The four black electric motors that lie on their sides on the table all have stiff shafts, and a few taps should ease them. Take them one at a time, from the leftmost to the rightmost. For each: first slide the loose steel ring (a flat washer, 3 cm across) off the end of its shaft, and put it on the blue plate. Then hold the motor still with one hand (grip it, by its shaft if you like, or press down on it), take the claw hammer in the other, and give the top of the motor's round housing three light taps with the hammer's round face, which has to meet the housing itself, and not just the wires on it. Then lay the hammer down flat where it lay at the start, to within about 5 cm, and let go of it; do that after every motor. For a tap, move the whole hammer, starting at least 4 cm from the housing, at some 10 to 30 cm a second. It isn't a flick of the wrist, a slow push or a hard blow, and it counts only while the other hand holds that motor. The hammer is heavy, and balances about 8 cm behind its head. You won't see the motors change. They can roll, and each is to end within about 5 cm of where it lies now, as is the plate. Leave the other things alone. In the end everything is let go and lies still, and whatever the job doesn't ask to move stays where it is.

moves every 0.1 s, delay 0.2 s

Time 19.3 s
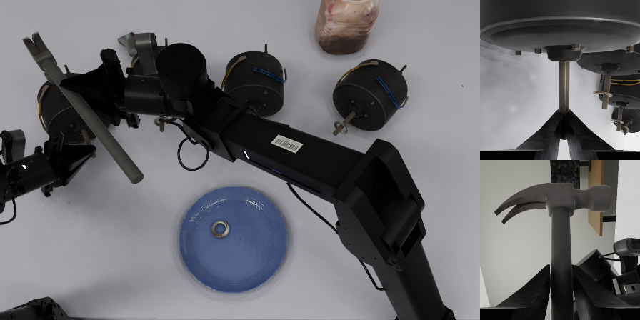C565 R434615333400497508496600494020 L430661330559548565544413524008

R500502500
R509502501501501497490 L500500500501500500528
R518502503502502495490 L500500499500500500528
R543503506504505489490 L495495493501501500522
R561499509507506485490 L490492486500501499505
R574496510509507482490 L491488482501502502500
R577499510509507480490 L494488481502503504500
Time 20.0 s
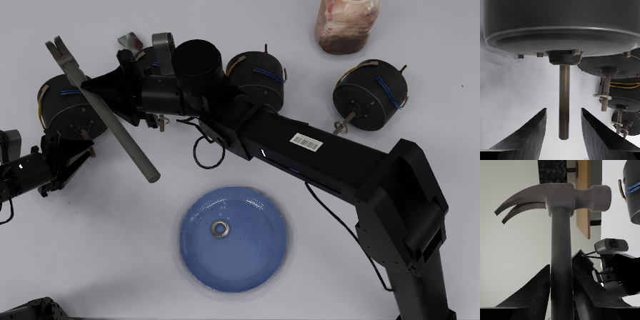C565 R444618335401507512506600495020 L427659329558548566544413524035

R576506506508506478490 L510493490505502513505
R575510503507504478490 L524499499507501520505
R575510502506504478490 L533501507509499528507
R576509502506504478490 L534501511511497532505
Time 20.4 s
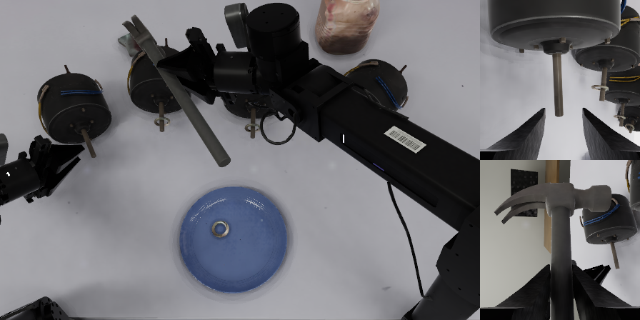C565 R473615342407527525529596504020 L428656325553552567554418520038

R576507502506504478490 L535501512512496534507
R575506502506503479490 L537500512512496534505
R575504502506503479490 L537500511512497533507
R574504501506503479490 L535500512512496534505
